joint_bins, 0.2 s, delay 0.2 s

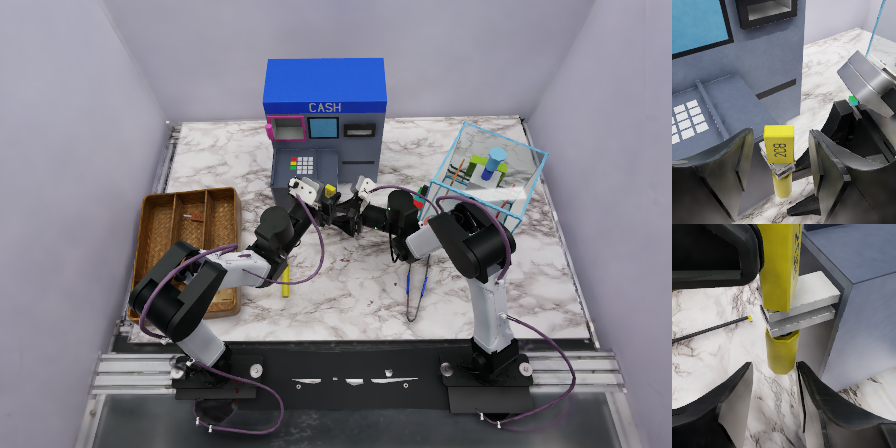R joints 30 122 50 68 -38 -3, 377 37 86, 36 93 -6, 93 -37 0, 33. L joints -35 93 33 64 -1 1, 376 50 192, 83 -55 7, -56 -83 -1, 43. Camera -160 21 979, 49 1 -87, 0 -100 -1

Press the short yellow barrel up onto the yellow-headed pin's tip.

123 123 118 133 122 128 102 128 114 123 117 128 128 135
